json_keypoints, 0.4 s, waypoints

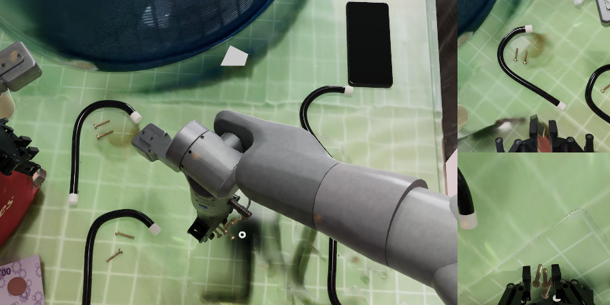R 429 64 13, 0 0 -100, 80 -60 0, 22. L 482 326 152, 31 -36 -88, -76 -66 0, 13. Camera 148 25 965, 39 2 -92, 6 -100 0
{"right": {"points": [429.0, 63.9, 133.2, 411.9, 76.5, 13.2, 446.0, 51.2, 13.2]}, "left": {"points": [445.0, 368.5, 258.4, 469.4, 315.1, 152.5, 494.1, 336.5, 152.5]}}

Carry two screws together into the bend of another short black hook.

{"right": {"points": [429.7, 62.7, 127.5, 414.2, 75.4, 7.5, 446.9, 50.8, 7.6]}, "left": {"points": [445.0, 368.4, 258.4, 469.5, 315.0, 152.5, 494.2, 336.5, 152.4]}}
